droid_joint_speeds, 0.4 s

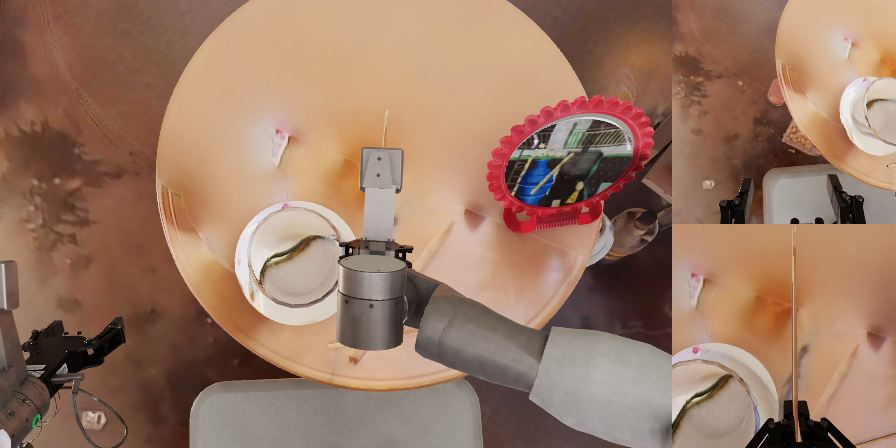R joints 28 22 -76 -90 94 12 -74, 363 -62 114, 40 -6 -91, -13 -99 1, 4. L joints 48 82 13 -129 -86 0 29, 260 278 202, 54 -20 -82, -2 -97 23, 69. Camera 147 -3 1199, 22 -1 -98, -4 -100 0

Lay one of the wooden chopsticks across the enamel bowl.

[0.00, -0.02, -0.19, -0.14, -0.09, 0.15, 0.04, 1.00, 0.00, 0.00, 0.00, 0.00, 0.00, 0.00, 0.00, 0.01]
